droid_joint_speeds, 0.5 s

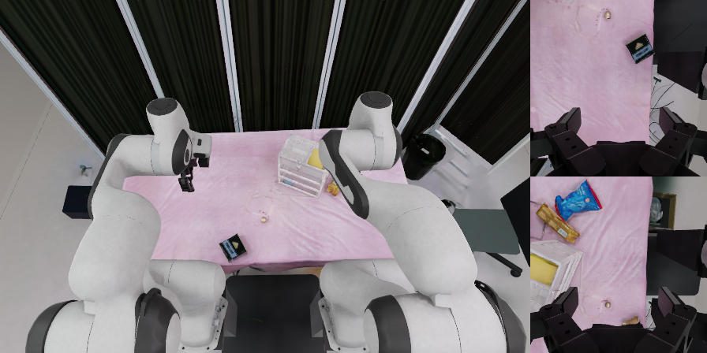R joints 1 -40 1 -153 0 113 46, 334 -242 488, -1 -1 -100, -100 -1 1, 85. L joints -1 -41 1 -154 1 113 44, 331 251 488, 1 1 -100, -100 -1 -1, 85. Camera -181 -4 1350, 51 2 -86, 0 -100 -3

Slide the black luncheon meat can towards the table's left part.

[0.16, -0.04, 0.06, -0.19, 0.01, 0.18, -0.17, 0.00, 0.00, 0.00, 0.00, 0.00, 0.00, 0.00, 0.00, 0.00]
